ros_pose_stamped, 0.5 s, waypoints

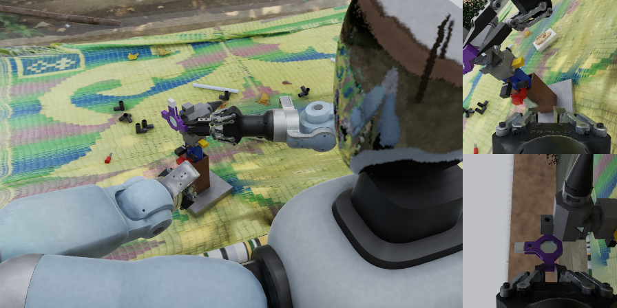R 518 115 286, 34 94 -3, 0 -3 -100, 16. L 469 136 166, 70 -40 -59, -71 -44 -55, 24. Camera -243 272 883, 71 -24 -66, -32 -95 0
right_pose: {position: {x: 0.5184, y: 0.1155, z: 0.2861}, orientation: {x: -0.707, y: 0.120, z: -0.124, w: 0.686}}
right_gripper: {position: 0.0156}
left_pose: {position: {x: 0.4685, y: 0.1355, z: 0.1656}, orientation: {x: -0.719, y: 0.528, z: -0.449, w: 0.052}}
left_gripper: {position: 0.0237}

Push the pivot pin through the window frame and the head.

right_pose: {position: {x: 0.5333, y: 0.1054, z: 0.2790}, orientation: {x: -0.701, y: 0.127, z: -0.120, w: 0.691}}
right_gripper: {position: 0.0000}
left_pose: {position: {x: 0.4683, y: 0.1356, z: 0.1657}, orientation: {x: -0.719, y: 0.529, z: -0.449, w: 0.052}}
left_gripper: {position: 0.0238}
